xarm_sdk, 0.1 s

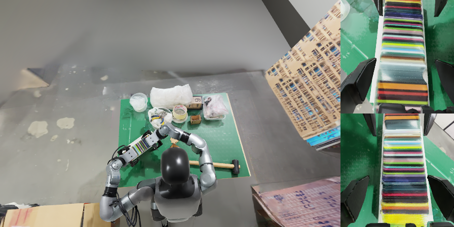R 255 159 58, -24 70 -67, 77 56 31, 81. L 204 231 55, 62 -45 -64, -75 -57 -33, 81. Camera -127 39 1052, 51 -2 -86, -4 -100 0
right.set_servo_cartesian([254.5, 159.0, 57.8, 154.9, -42.3, 143.7])
right.set_gripper_position(840)
left.set_servo_cartesian([203.9, 231.2, 54.9, -152.6, -43.9, -72.8])
left.set_gripper_position(838)

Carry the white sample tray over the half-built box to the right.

right.set_servo_cartesian([256.6, 161.4, 48.9, 154.8, -41.6, 144.0])
right.set_gripper_position(850)
left.set_servo_cartesian([207.5, 232.7, 47.9, -152.1, -43.6, -73.2])
left.set_gripper_position(850)
